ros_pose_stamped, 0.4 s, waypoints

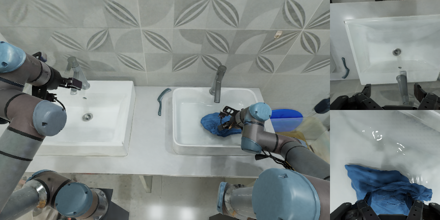R 414 -278 91, 32 14 -94, -41 91 0, 73. L 375 439 409, 47 2 -88, 0 100 3, 87. Camera -95 28 970, 56 3 -83, 5 -100 0
right_pose: {position: {x: 0.4145, y: -0.2781, z: 0.0910}, orientation: {x: -0.209, y: 0.961, z: 0.037, w: 0.175}}
right_gripper: {position: 0.0726}
left_pose: {position: {x: 0.3753, y: 0.4391, z: 0.4092}, orientation: {x: 0.005, y: 0.970, z: 0.014, w: 0.241}}
left_gripper: {position: 0.0874}

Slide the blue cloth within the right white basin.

right_pose: {position: {x: 0.4185, y: -0.2739, z: 0.0723}, orientation: {x: -0.144, y: 0.971, z: 0.026, w: 0.188}}
right_gripper: {position: 0.0719}
